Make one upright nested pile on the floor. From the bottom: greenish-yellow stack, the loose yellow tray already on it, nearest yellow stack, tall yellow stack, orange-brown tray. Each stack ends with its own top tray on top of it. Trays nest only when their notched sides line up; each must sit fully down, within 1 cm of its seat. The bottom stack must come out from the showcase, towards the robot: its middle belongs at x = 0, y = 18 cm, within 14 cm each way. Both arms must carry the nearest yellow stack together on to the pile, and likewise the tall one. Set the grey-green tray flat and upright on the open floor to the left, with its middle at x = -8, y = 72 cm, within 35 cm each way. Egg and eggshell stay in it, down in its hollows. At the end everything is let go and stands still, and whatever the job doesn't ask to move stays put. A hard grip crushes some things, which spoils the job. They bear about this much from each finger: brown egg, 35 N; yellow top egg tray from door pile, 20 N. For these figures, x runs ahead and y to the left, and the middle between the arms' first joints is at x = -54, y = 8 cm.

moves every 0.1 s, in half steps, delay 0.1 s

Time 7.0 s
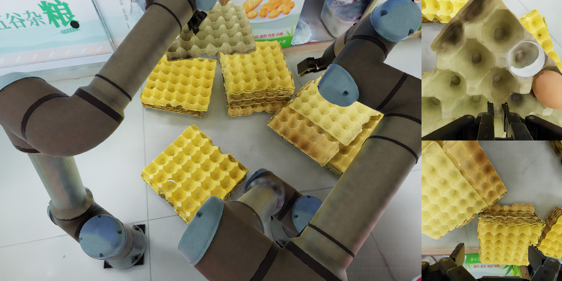C560 R576639389496588548401501489088 L482637438512598516422500563013

L474480485
hold
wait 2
L488506503
L455522514500496500490
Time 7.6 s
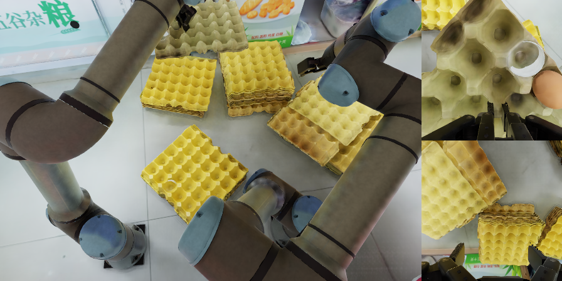C560 R576639389496588548401501489088 L476633435512598516422500563013

L407544530500490500490
L351570537500486500490
L305592536500482500490
L261614522500478500490
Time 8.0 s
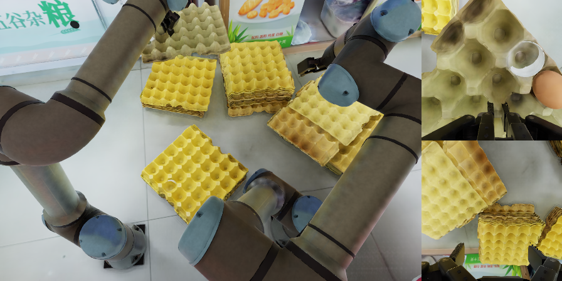C560 R576639389496588548401501489088 L453645441511598516418500557013

L232628499500474500490
L207642464500472500490
L310592465500482500490
L307596439500482500490
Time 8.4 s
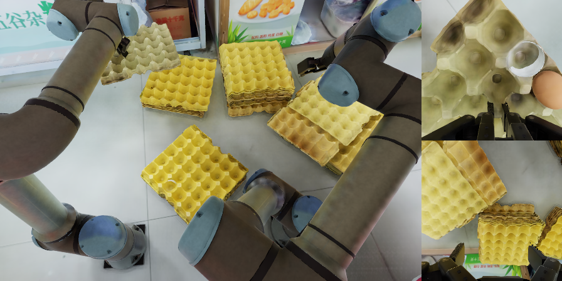C560 R576639389496588548401501489088 L405668437508598518410500543013

L289612405500480500490
L310600411500480500490
L331594392500482500490
L327606358502478500490
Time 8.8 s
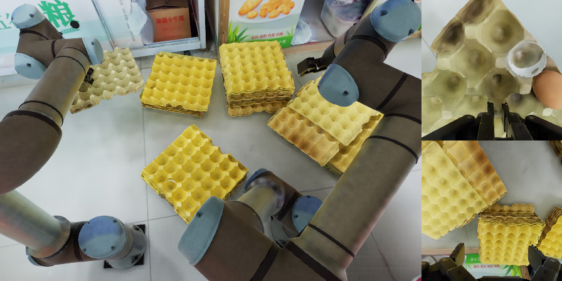C560 R576639389496588548401501489088 L376684424507598519406500533013

L346596368500482500490
L378584364502482500490
L386588343502482500490
L364616283502474500490
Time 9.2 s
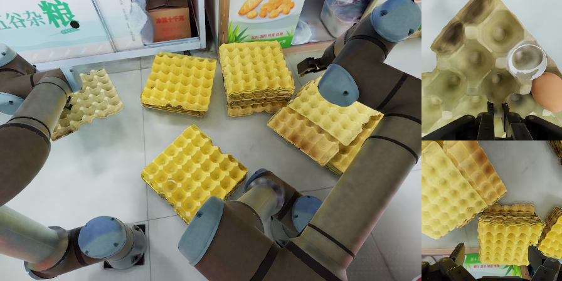C560 R576639389496588548401501489088 L346704394504598519402500520013

L405596304502478500490
L439576334500482500490
L462556376500488500490
L480532424500492500490
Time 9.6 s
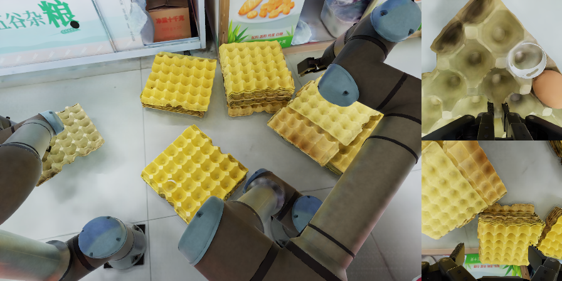C560 R576639389496588548401501489088 L333720362502598520400500508013

L492514469
L499500494
hold
hold
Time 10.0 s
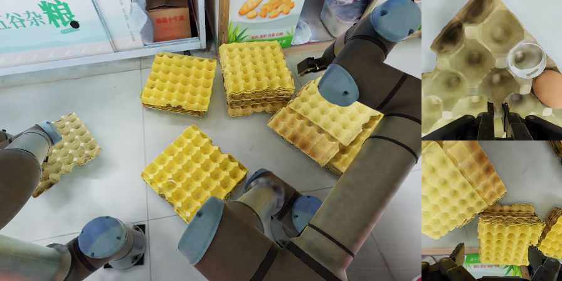C560 R576639389496588548401501489088 L332721358502598520400500507013

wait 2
L500512500
L500524500
L500534500
L500530500
L500526500
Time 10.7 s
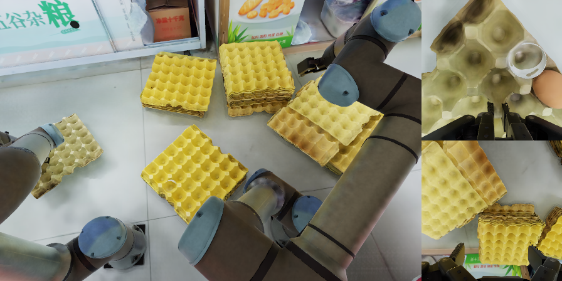C560 R576639389496588548401501489088 L332725358501598520400500507013

L500526500
L500524498
L500522498
L500518500
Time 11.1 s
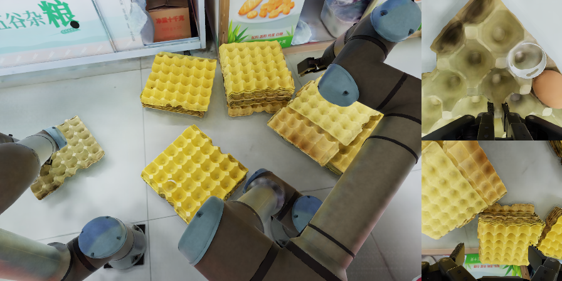C560 R576639389496588548401501489088 L332729358501598520400500507013

L500516500
L500514500
L500514498
L500510500500500500517
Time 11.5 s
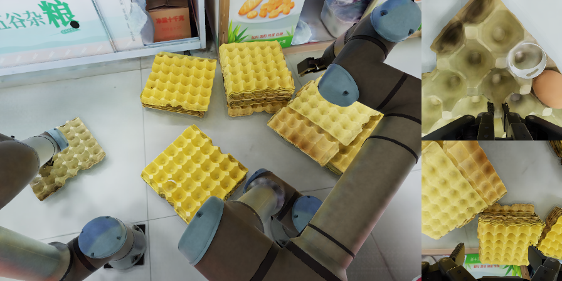C560 R576639389496588548401501489088 L332732358501598520400500507013

L500504500500500500517
L500500500500500500517
L500500498500500500507
L500498500
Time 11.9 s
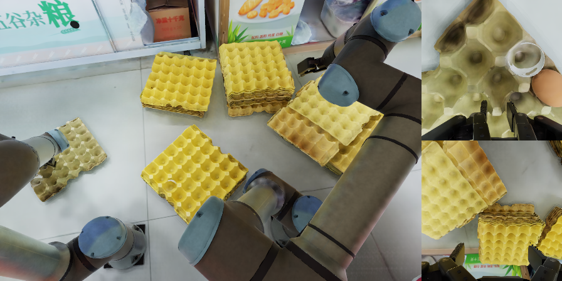C560 R576639389496588548401501489088 L332732358501598520400500507030

L500494500
L500474500
L500454500
L498422500500500500532
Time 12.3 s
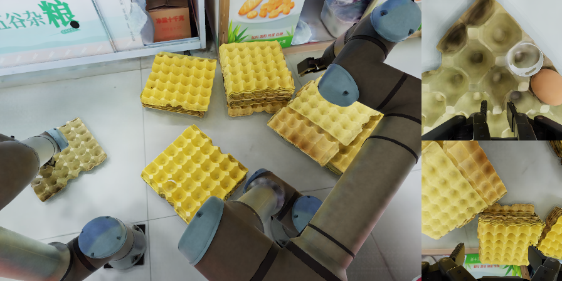C560 R576639389496588548401501489088 L332728358501598520400500507030

L498402500500500500532
L498428502500500500531
L500470500500500500517
hold
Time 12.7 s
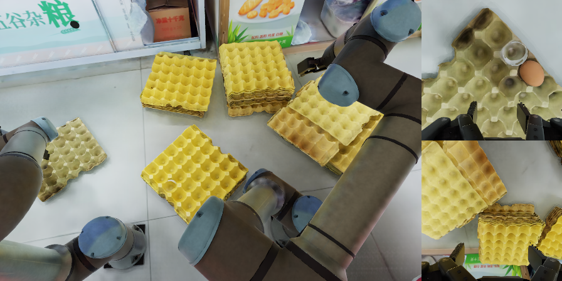C560 R576639389496588548401501489088 L332716358501598520400500507060

hold
hold
R477462513494514503500
R455426528487526506500
R461434525489522505500
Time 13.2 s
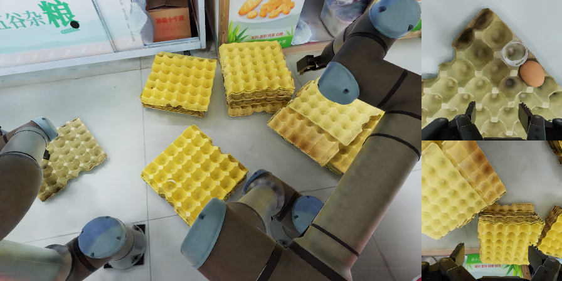C560 R574635390497588547400500494088 L332716358502598520400500507062

R485474510494510503500
hold
hold
hold
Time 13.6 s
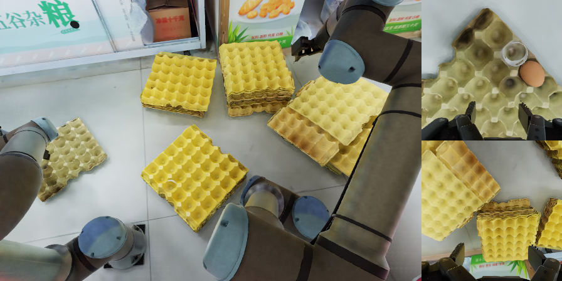C560 R570629392499590543400498501088 L332716358502598520400500507062

R498502502
R497500510498502502500
R495498523497506506500
R491496537495510509500
R484498548493512511500
R477500561491514511500
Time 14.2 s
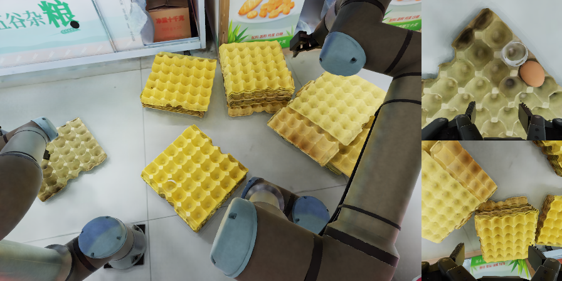C560 R569629397497591541400494505088 L332716358502598520400500507062

R473502572490516513500
R462508583488520516500
R453514593486522516500
R440522600484524514500
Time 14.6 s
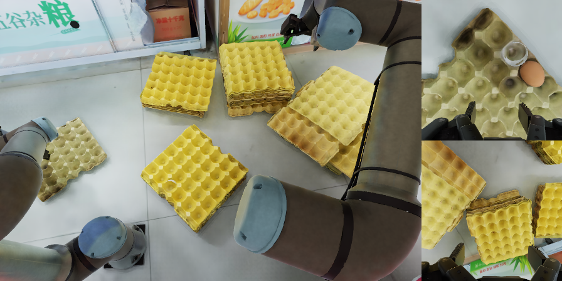C560 R563630410493593535402486517088 L332716358502598520400500507062

R429530606481526512500
R415542609481528512500
R401554609479528511500
R386566607481528508500
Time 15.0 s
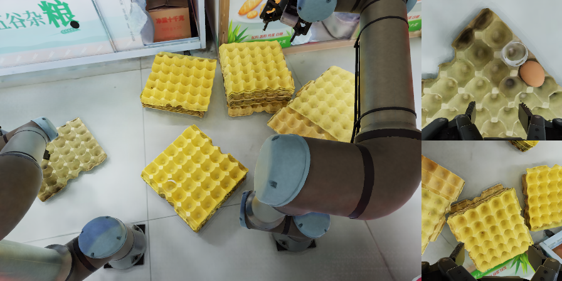C560 R547638432490596525409481537088 L332716358502598520400500507062

R374576602481528506500
R363586594480530504500
R353594585480530502500
R348604571482528500500
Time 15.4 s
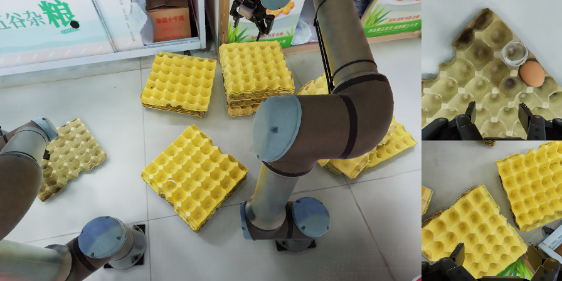C560 R523653449490599514418484555088 L332716358502598520400500507062

R344608560484528498500
R345610548485526496500
R349610533487526496500
R357608520489522495500
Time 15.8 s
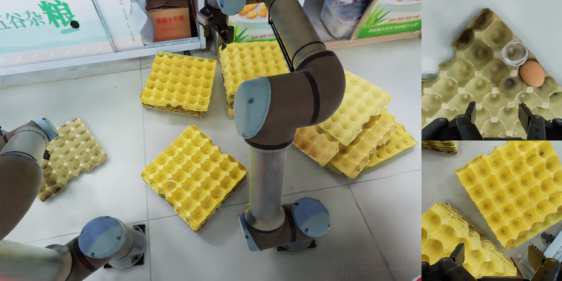C560 R495672458494600506429492569088 L332716358502598520400500507062

R368602510491522493500
R381594503493518493500
R399584496493516495500
R419570494496512497500
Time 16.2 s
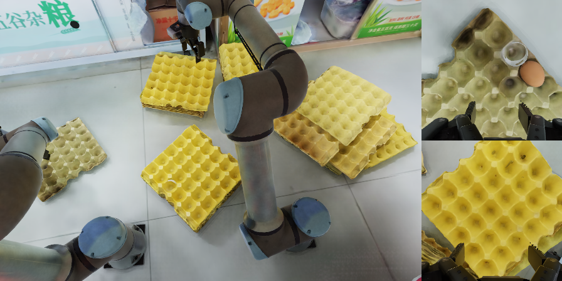C560 R472690459498600501437498578088 L332716358502598520400500507062

R441550495498510496500
R463532497500506496500
R484514500
R496504500
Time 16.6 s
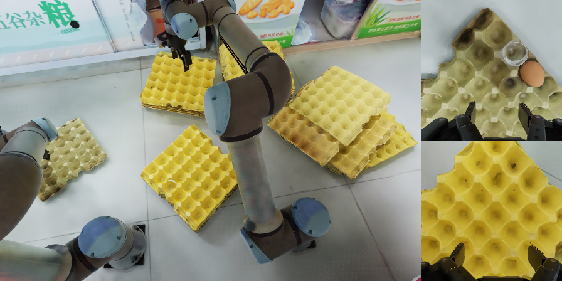C560 R465696458500600500441500581088 L332716358502598520400500507062

hold
hold
hold
R498512500500500500460
R496522499500500500460
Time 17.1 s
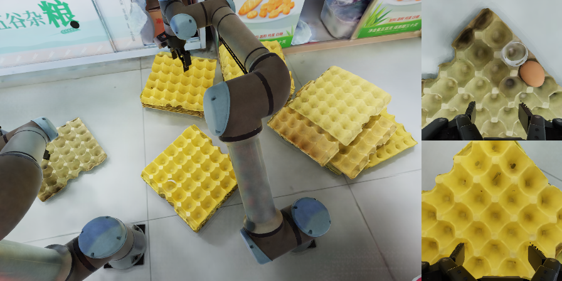C560 R464697458500600500441500581087 L332716358502598520400500507062

R496528499500500500460
R496526499500500500468
R498524498500500500484
R498524498498500500491
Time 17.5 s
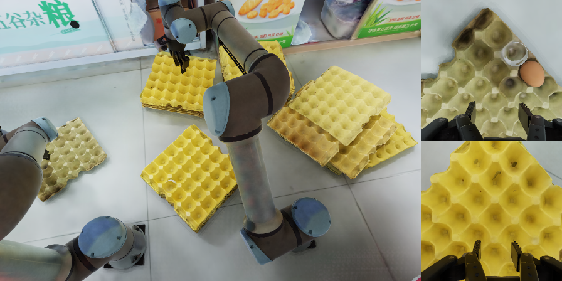C560 R464701458500600500441500581036 L332716358502598520400500507062

R498522498
R496518499
R498510500
R498512498
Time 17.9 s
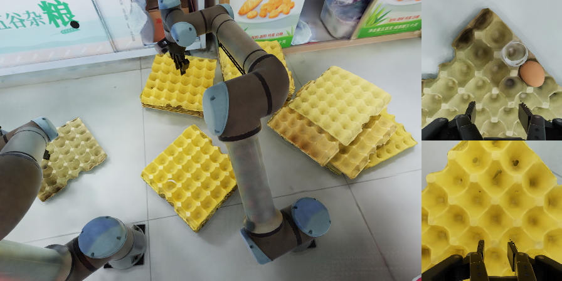C560 R464704458500600500441500581035 L332716358502598520400500507062

R498514500
R498516500
R498514500
R500512498
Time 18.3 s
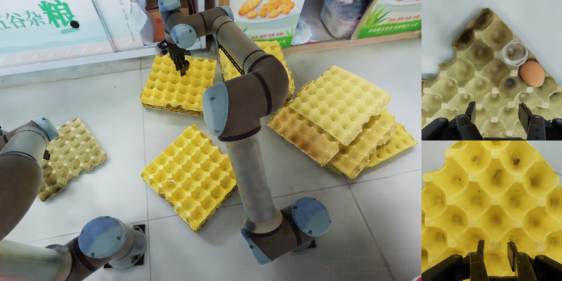C560 R463706458500600500441500581035 L332716358502598520400500507062

R500510498
R500508498
R498506500
R498508500
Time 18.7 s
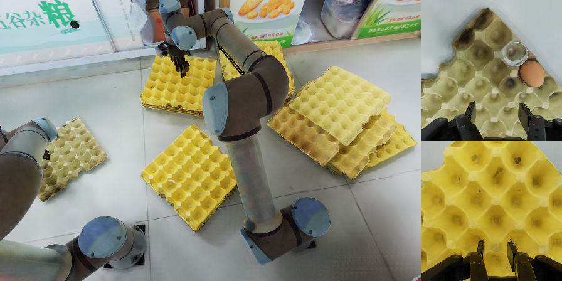C560 R463707458500600500441500581035 L332716358502598520400500507062

R498508500
R500510500
R500510500
R500510500
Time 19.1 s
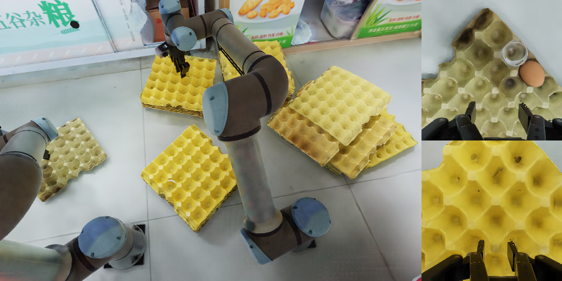C560 R463708458500600500441500581035 L332716358502598520400500507062

R498506500
R500506500500500500489
R500508500500500500489
R500508500500500500490
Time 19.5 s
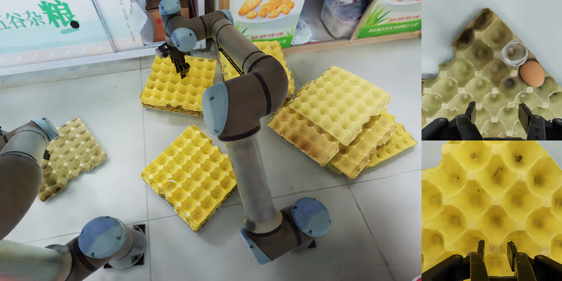C560 R463709458500600500441500581025 L332716358502598520400500507062

R500506500
R500506500
R500508500
R500508500
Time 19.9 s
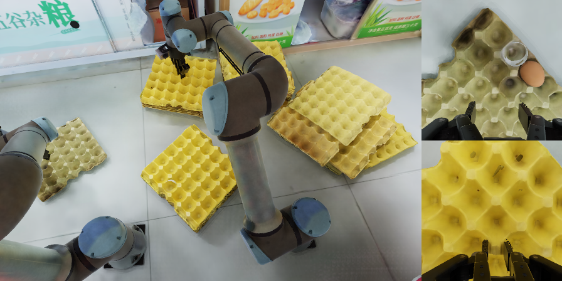C560 R463710458500600500441500581024 L332716358502598520400500507062

R500506500500500500489
R500504500500500500489
R500502500500500500491
hold
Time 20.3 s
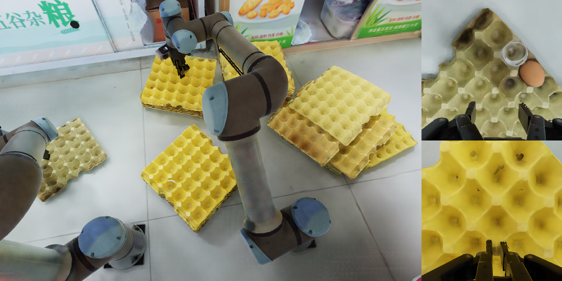C560 R463710458500600500441500581014 L332716358502598520400500507062

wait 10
R498502500500500500506
R498502498500500500506
R498500498500500500505
R500496500
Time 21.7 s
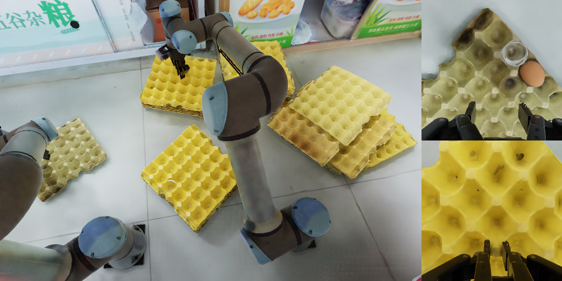C560 R463711458500600500441500581020 L332716358502598520400500507062

R500496502500500500494
R500496502500500500494
R500498500500500500495
hold
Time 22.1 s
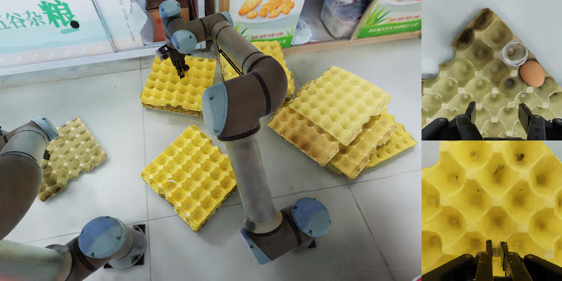C560 R463711458500600500441500581014 L332716358502598520400500507062

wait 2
R500496500
R500494500
R496494497
R489492493
R480492486
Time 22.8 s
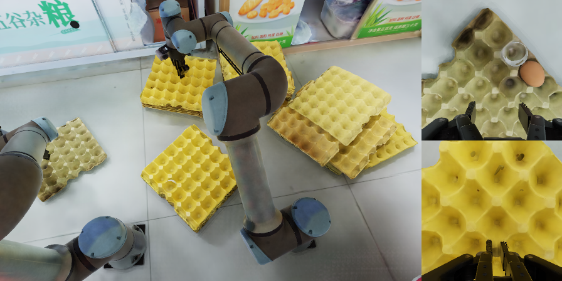C560 R463711457500600499441501581014 L332716358502598520400500507062

R476492483
R471492481
R471494479
R471494479
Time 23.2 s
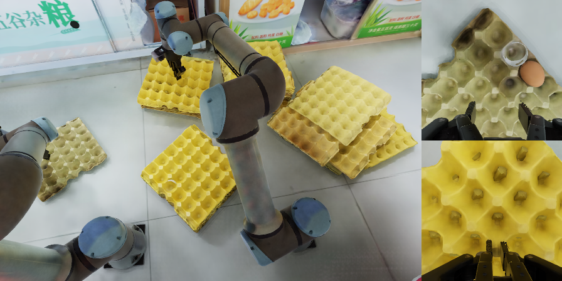C560 R459710454500600500441501581014 L332716358502598520400500507062

R471494479
R471496479
R471496479
R471494479
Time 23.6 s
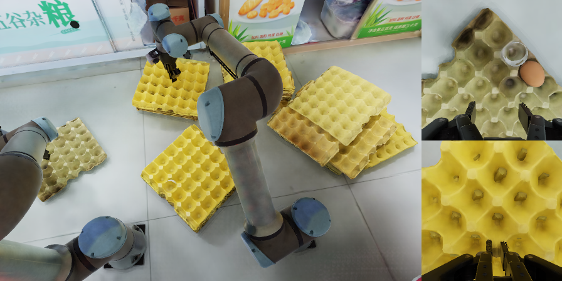C560 R454710450500600500441501581014 L332716358502598520400500507062

R471494479
R471494479
R471494481
R471494481
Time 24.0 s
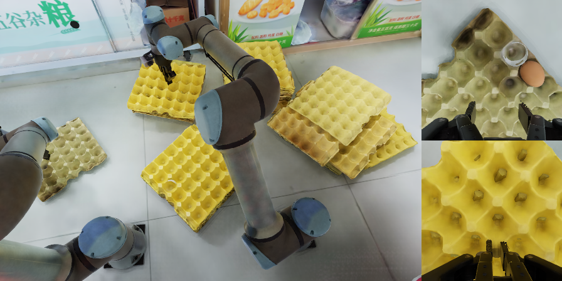C560 R449710447500600500441501581014 L332716358502598520400500507062

R471496481
R471498479
R471498479
R471498479
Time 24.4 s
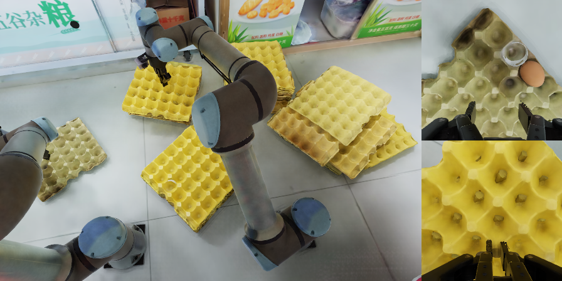C560 R445709444500600500441500581014 L332716358502598520400500507062

R474498483
R476498485
R480498486
R482498486
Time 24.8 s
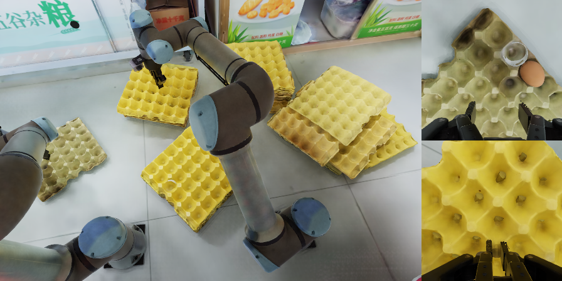C560 R440709441500600500441500581014 L332716358502598520400500507062

R484500488
R485498490
R485500492
R487498492
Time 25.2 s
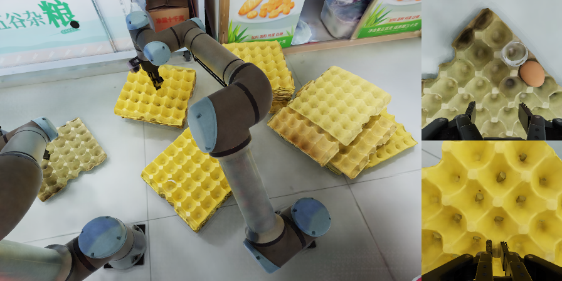C560 R437709439500600500441500581014 L332716358502598520400500507062

R493492495
R496486497
R498470500
R498460500
